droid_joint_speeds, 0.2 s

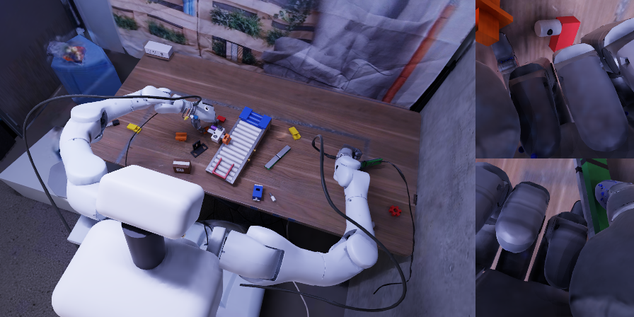R joints -30 -61 -35 -86 -101 33 17, 631 -484 53, 40 -78 -49, -82 -54 20, 12, tips -45 -154 235, -44 -174 237, -19 -135 144, 4 -133 146, 21 -137 140. L joints -12 50 92 -70 44 -32 3, 600 191 28, 19 24 -95, 75 -66 -2, 15, tips -77 154 214, -78 179 215, -35 142 113, -14 142 110, 7 145 107. Camera -170 -242 1221, 48 18 -86, 34 -94 0

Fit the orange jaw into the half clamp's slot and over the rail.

[0.00, 0.00, 0.00, 0.00, 0.00, 0.00, 0.00, 1.00, 0.000, 0.000, 0.000, 0.000, 0.000, 0.000, 0.000, 0.000, 0.000, 0.000, 0.000, 0.000, 0.000, 0.000, 0.000, 0.00, 0.03, -0.01, -0.05, -0.01, 0.01, -0.01, 1.00, 0.000, 0.000, 0.000, 0.000, 0.000, 0.000, 0.000, 0.000, 0.000, 0.000, 0.000, 0.000, 0.000, 0.000, 0.000]
